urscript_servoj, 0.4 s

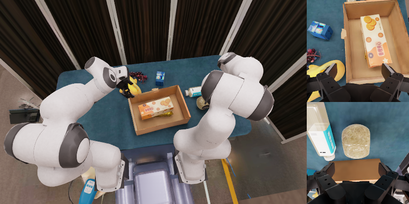R joints -16 2 -22 -138 25 116 -13, 357 -428 164, -5 50 -86, -100 -9 1, 85. L joints -16 -22 2 -154 -40 135 55, 385 71 249, 4 -50 -87, -100 -8 0, 85. Camera -185 -22 1155, 46 -3 -88, -8 -100 -1
servoj([-0.2765, 0.0330, -0.3812, -2.4133, 0.4308, 2.0203, -0.2318]) # right
rq_move(0) # right
servoj([-0.2781, -0.3853, 0.0341, -2.6894, -0.7061, 2.3530, 0.9585]) # left
rq_move(1) # left

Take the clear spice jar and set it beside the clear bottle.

halt
